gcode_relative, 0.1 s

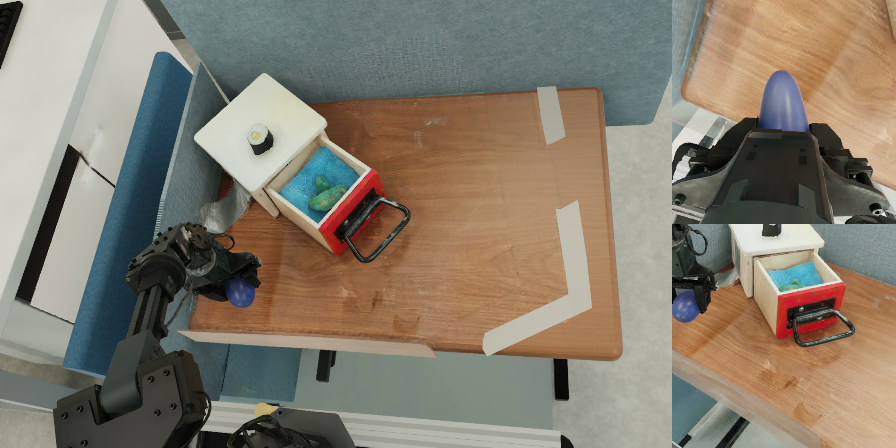R 220 109 72, -1 -2 -100, 51 -86 1, 38. Camera 15 -248 765, 38 30 -87, 17 -95 -25

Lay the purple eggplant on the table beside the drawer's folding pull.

G91 G1 X0.0 Y0.0 Z0.0 A0.0 B0.0 C0.0 S23.7
